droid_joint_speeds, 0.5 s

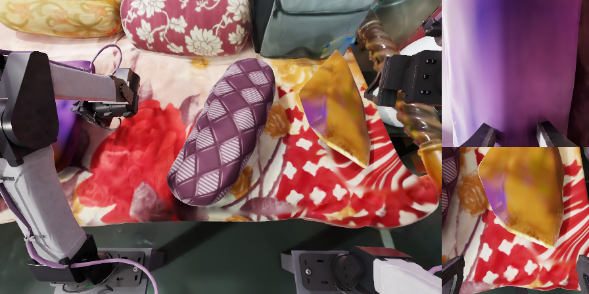R joints -2 72 85 -74 3 5, 279 -298 395, 48 -7 -87, -13 -99 1, 89. L joints -1 129 78 -29 -78 11, 405 442 183, 4 98 -20, -4 -19 -98, 23. Camera 55 -3 648, 45 1 -90, 1 -100 -1

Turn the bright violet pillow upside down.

[0.00, 0.00, 0.00, 0.00, 0.00, 0.00, 0.00, 0.06, -0.77, -0.93, 1.61, 0.24, 1.48, 1.00]
